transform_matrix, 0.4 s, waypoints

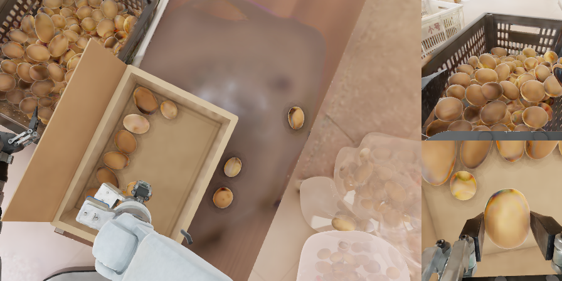R 328 -85 133, 17 0 -99, 87 -47 15, 45. L 543 207 103, 95 -16 -27, -16 -99 0, 101. Camera 437 -155 1000, 2 -12 -99, 0 -99 12
right matrix: 0.463 0.870 0.169 0.328 0.883 -0.470 0.003 -0.085 0.082 0.148 -0.986 0.133; gripper: 0.045
left matrix: 0.271 -0.164 0.949 0.543 -0.041 -0.986 -0.159 0.207 0.962 0.004 -0.274 0.103; gripper: 0.101

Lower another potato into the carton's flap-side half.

right matrix: 0.615 0.766 0.188 0.341 0.784 -0.619 -0.044 -0.062 0.083 0.174 -0.981 0.081; gripper: 0.034
